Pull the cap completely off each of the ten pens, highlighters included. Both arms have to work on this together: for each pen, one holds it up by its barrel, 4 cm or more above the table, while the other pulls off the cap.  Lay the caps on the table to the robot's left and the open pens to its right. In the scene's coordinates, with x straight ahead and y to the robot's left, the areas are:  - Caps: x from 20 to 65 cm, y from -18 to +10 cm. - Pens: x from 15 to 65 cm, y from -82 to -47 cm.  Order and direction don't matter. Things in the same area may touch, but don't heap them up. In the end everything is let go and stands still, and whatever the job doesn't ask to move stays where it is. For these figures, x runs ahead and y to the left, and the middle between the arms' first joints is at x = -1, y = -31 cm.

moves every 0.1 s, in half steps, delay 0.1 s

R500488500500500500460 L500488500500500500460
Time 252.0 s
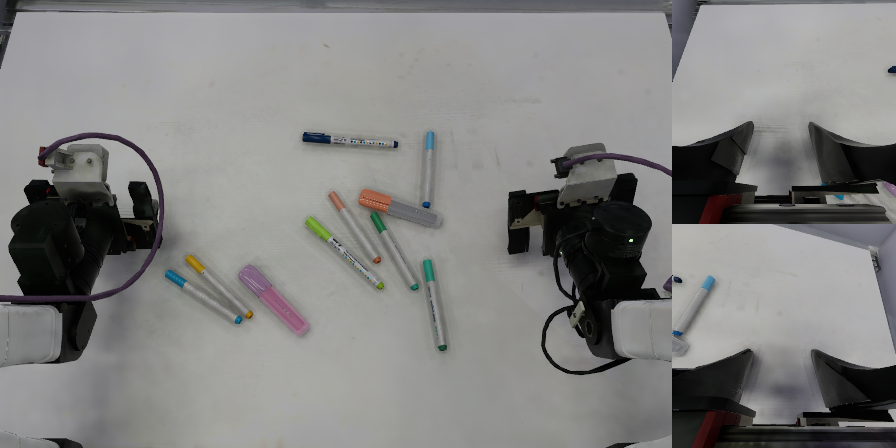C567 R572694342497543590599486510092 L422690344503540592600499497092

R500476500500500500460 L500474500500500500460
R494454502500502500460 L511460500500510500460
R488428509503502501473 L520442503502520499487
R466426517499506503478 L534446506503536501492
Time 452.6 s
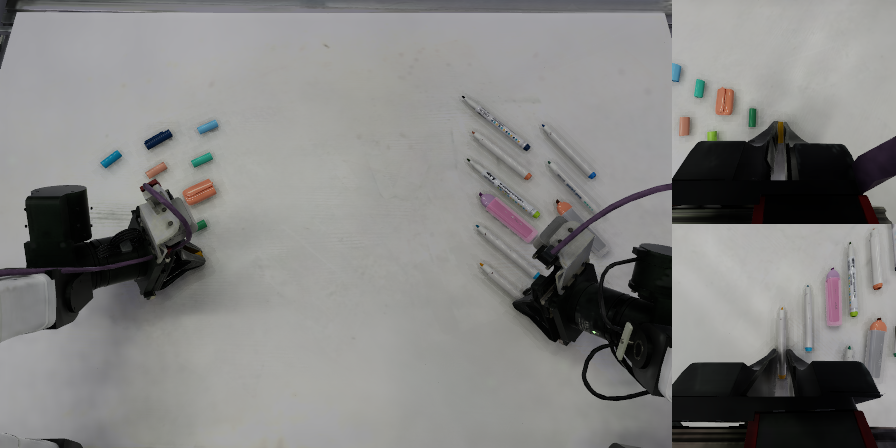C567 R559698310441560555570504571011 L452696326576551540547500412011

R507508502507502497490 L499510496
R506508498505502496490 L501504497
R503508497
R502508495 L504498499
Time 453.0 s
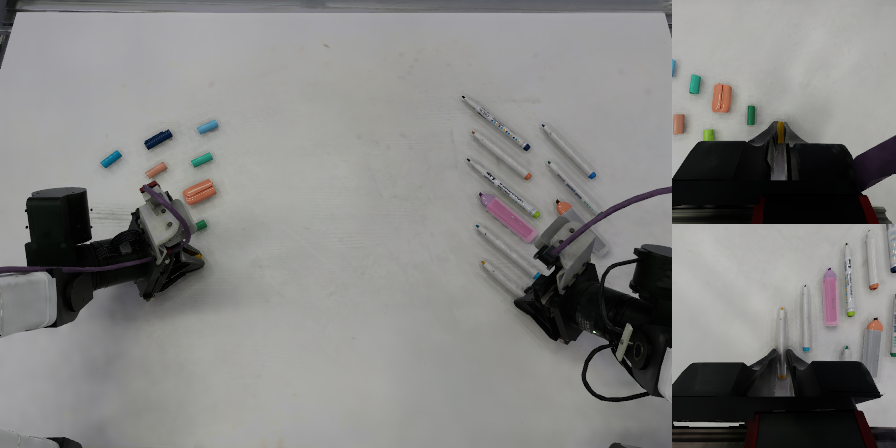C567 R559698310442559556571503571011 L451697326576552540547499412011

R504504499
R503506497
R503506497
R502506495
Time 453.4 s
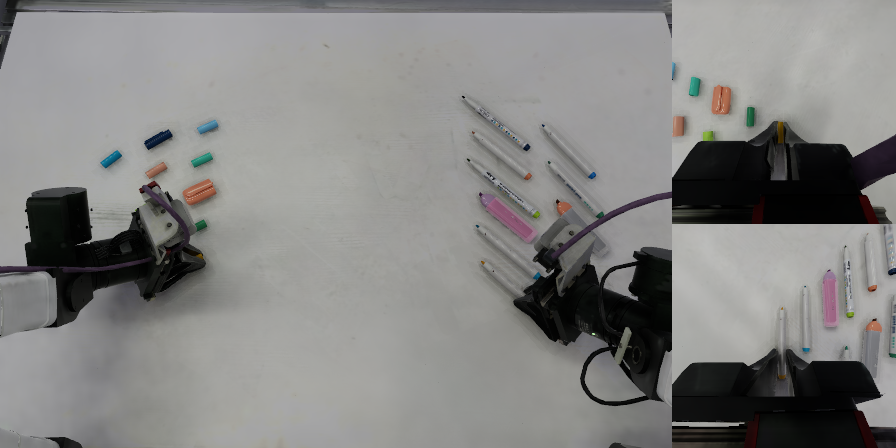C567 R559698311442558557571501571011 L452697325577551539546498411011

R502506495
R502506495
R502506495
R502506495
R502504495
R502504495
R500504496498500501516 L500500500499498503522
R500504496498500501516 L500500500499500503522
R500504496498500501515 L500500500498500501520
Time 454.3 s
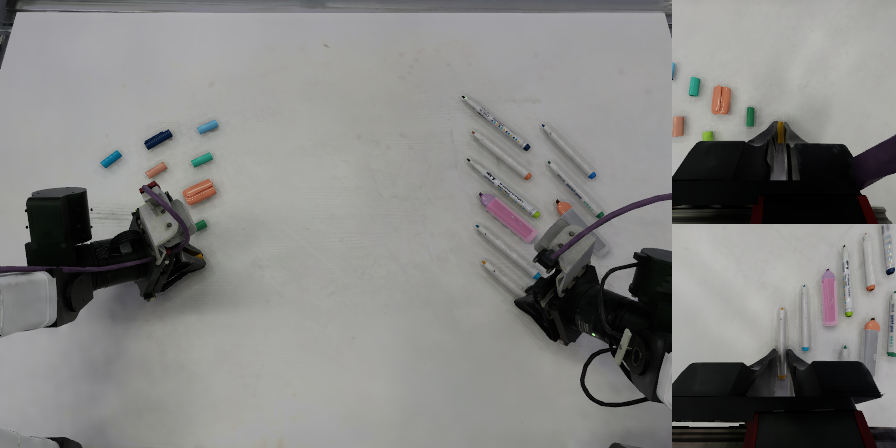C567 R560699311443559557571500571018 L452697325577551539546498411021

R499502496
R499502496
R499502496
R499502496
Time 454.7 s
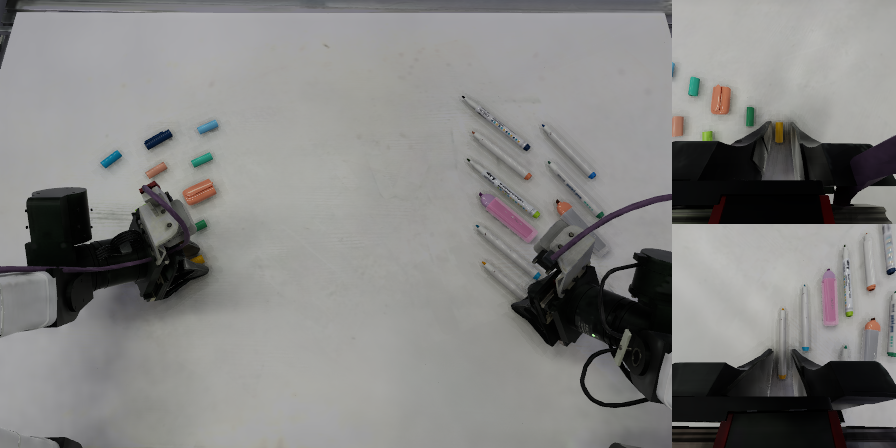C567 R560699310443559557571500571025 L452697325577551539546498411032

R499490496 L499498503
R499478496 L499494503
R499452498 L500484504
R499426503 L498472507
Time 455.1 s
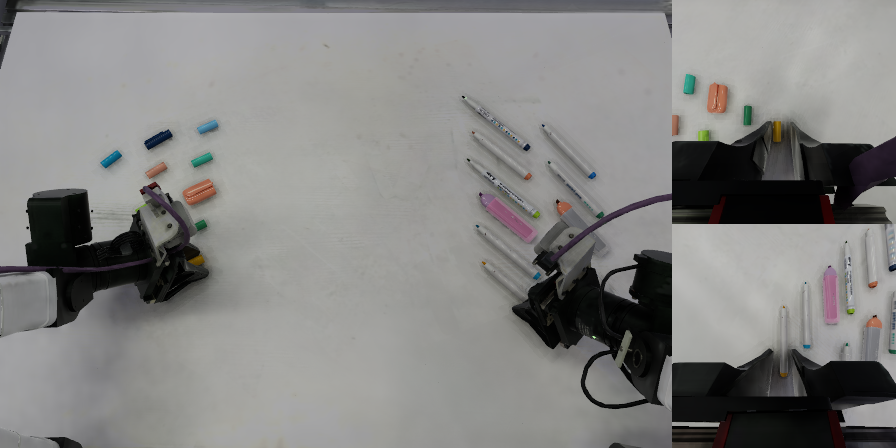C567 R560699309444560556571501570026 L452698324577551538546496411032

R503406514505502502500 L498448507
R507392525510504503500 L500426511507500502500
R523410521508518503500 L493412509507496502500
R536428516504530505500 L486412503503492503500
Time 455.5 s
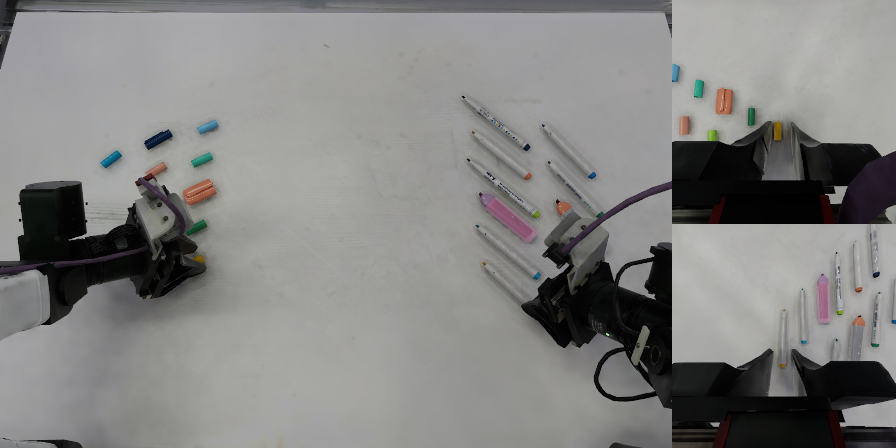C567 R561689308446561557573500569026 L452691325577551539546498411032

R549440516506540504500 L462434491497476503500
R555438520508546505500 L438452483493462505500
R559436525512548504500 L417468478491448504500
R561436526512550504500 L410480472487442505500
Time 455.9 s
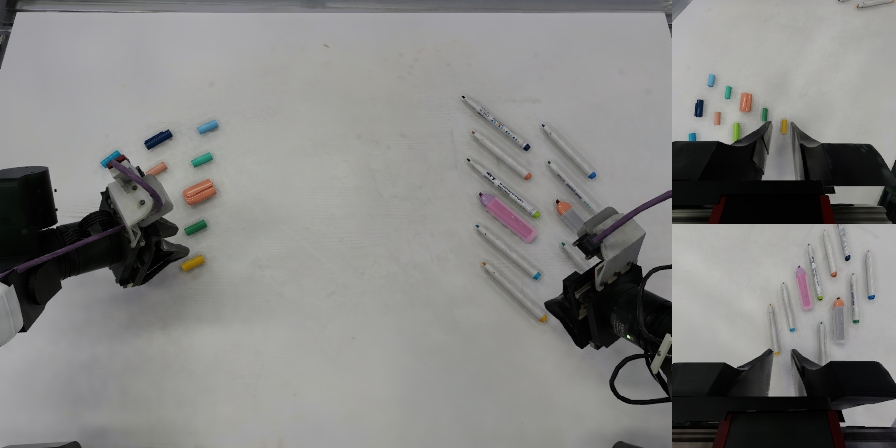C567 R567686307456563564583502556026 L449680326574550545551502414032

R563436525511550502500 L409492468484438504500
R565434524513552501500 L407494469484438502500
R570430527515550501500 L405496470484436502500
R575424529516548498500 L404496468484436502500
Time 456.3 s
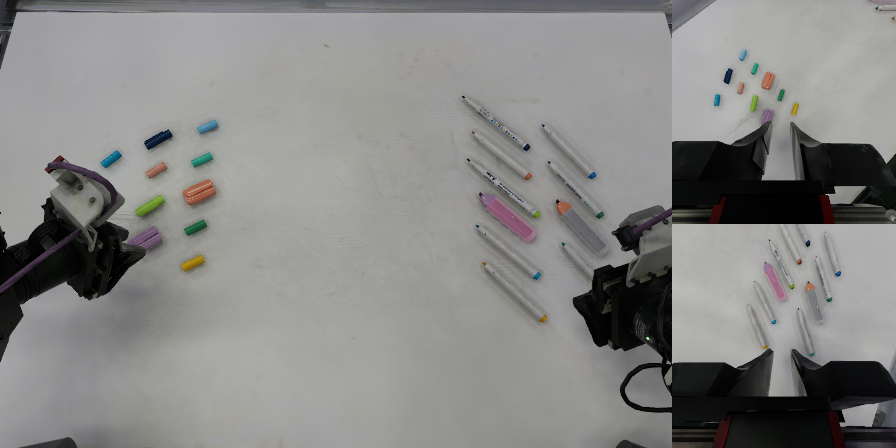C567 R577682306475564573595503530026 L434673322556552565575502434032

R580420530516542498500 L406496467483440500500
R578418530516536498500 L413498469485446499500
R560426528518524497500 L433504476487458499500
R542436527516516496500 L443498481491468499500
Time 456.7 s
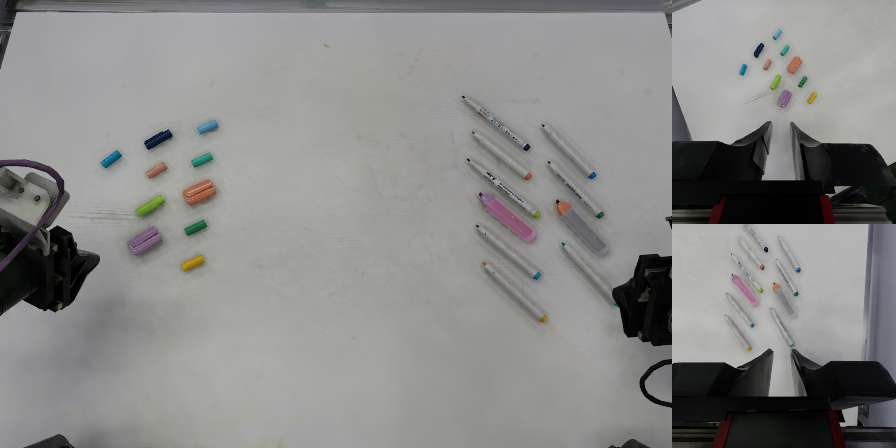C567 R587678307492563577600502509026 L422671319538555574589501454032

R527444526516508496500 L450490487494476500500
R525442527518506495500 L449484490497478503500
R526440529518506495500 L455478496500482504500
R524442529518504495500 L463478497502488506500
